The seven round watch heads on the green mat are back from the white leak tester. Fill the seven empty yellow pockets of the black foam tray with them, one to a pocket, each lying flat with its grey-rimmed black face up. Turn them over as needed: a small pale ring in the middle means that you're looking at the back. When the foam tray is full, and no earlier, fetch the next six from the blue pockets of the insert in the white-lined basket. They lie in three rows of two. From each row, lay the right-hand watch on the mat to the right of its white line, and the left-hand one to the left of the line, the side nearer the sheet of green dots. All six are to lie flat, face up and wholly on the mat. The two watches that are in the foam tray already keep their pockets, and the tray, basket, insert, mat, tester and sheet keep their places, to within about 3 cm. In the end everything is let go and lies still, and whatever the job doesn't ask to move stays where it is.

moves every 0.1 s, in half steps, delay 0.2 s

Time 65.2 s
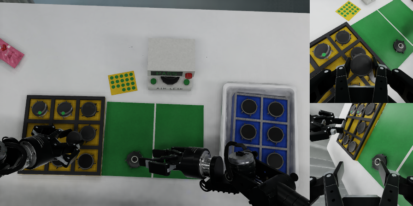C574 R491751290416552515553572546064e584687244 L441758306549579537426515565046e385666243

R468528507540476466500 L467536525491496527490
R469530505540474466500 L490534512496500513490
R469532505541474464500 L503530505
R475534504538476466500 L504522499
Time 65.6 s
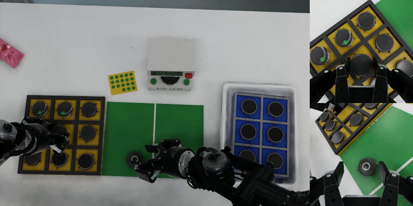C574 R485760292431570521557533576064e576687251 L430766312528590532421502561046e389668250

R479536503536478470500 L505516497
R490522500519488483500 L504512499
R494506499505496497500 L503510496
L503506496
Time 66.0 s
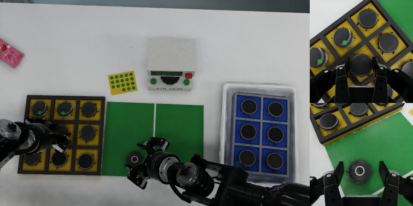C574 R482766293442576529549504587064e569687254 L430769312528590532421502561046e391670251

L503504496e503494507
L502504498e503494507
L499498504
hold
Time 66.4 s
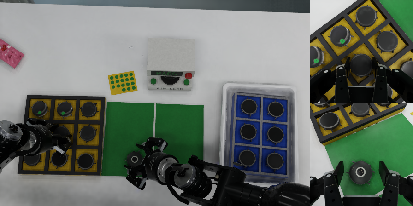C574 R481766293443577530549503587064e568687254 L431770311528591532421503562046e391670251

hold
hold
hold
hold
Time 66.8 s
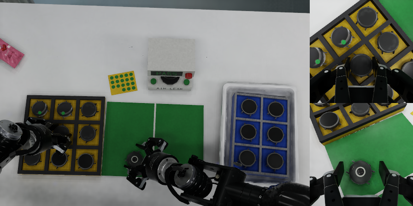C574 R481766293443577530549502587064e568687254 L430770312528591532421502562046e391670252

hold
R500512500
R500522500
R499524496
R499522496
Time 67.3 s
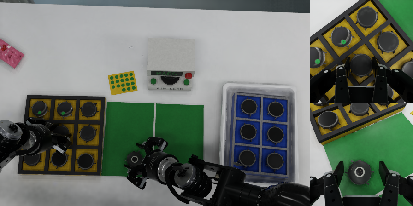C574 R482768293443576530548502587064e567688254 L430770312528591532421502562046e391670252

R498516498
R500510498
R498504498498500500464 L500500500500500500514
R500502498498500498464 L500500500500500500512
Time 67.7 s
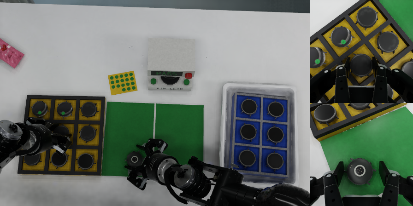C574 R481771293443576530549502587064e565689253 L430770312528591532421502562046e391669252

R500500500500500500477 L500500500500500500509
R500500500500500500483
R502502500500500500483
R502502500500500500483
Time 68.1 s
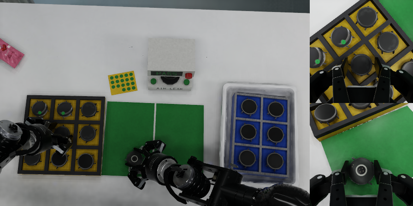C574 R481772293443577529548503588046e565689254 L430770312528591532421502562057e391669252

R500482500495504503490 L500486500
R500462498490506508490 L502472500500500498500
R506452501478514523490 L519460493507502485500
R516456501464522532490 L538456482511504473500e474472475
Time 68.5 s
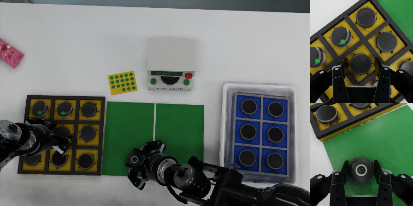C574 R481769292442577528550506587046e566689253 L431768311528591532421503562057e390668251

R524462500459526536490 L551458464512506466508e473476467
R527462499459526536490 L559456462515508462508
R527464499459526536490 L564460456513508462505
R529464499459526536490 L567464455513508462500
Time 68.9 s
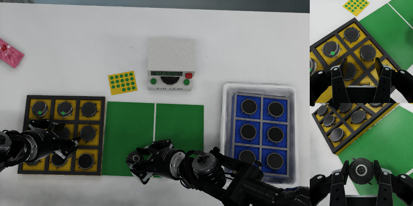C574 R483760291428567519556540572046e574687251 L441759308548579538426513566061e386664246

R531468497459526536490 L571464455513508460500
R531468497459526536490 L571466455513508460500
R531468495459526536490 L575468456513508460500
R531468497459526536490 L579468455513508458500
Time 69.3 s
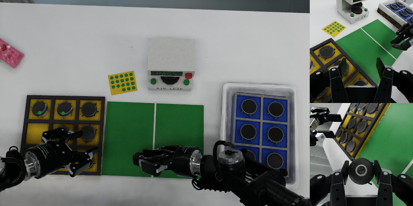C574 R488752291415550515551574544046e581688245 L457750301571556543436526572064e384666240

R531470497459526536490 L580468459513508458500
R531470497459524536490 L580470461513508460500
R531470495457524535490 L581470465513508460500
R531468497457526535490 L579472467513508462500
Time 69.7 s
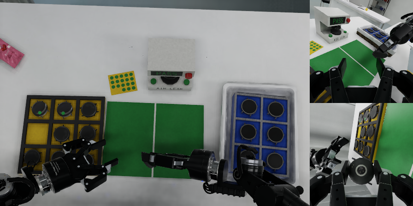C574 R493744290406530519532594510046e586690238 L473742293586526543450535579064e386674238

R527466495459526536490 L573476476512508466500
R525464494459524536490 L570478482510506467500
R516466499462524534490 L562482492509504471500
R508470503464522532490 L557486498508504477500
